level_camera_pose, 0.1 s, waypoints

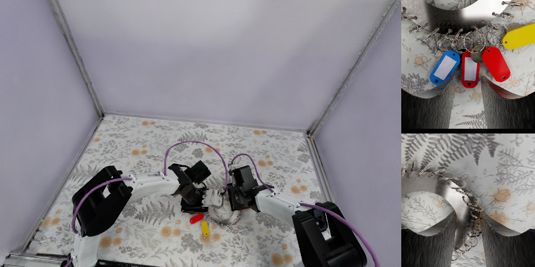R 175 830 370, -10 88 46, 98 0 22, 34. L 1 830 348, 39 92 -5, -12 0 -99, 35. Camera 847, 3 74 67, 100 -3 0
R544707342490588546598500522034 L500708337539592495488500401035

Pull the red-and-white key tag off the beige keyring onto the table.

R544708341490590543598500521000 L500707337539592495488500401000
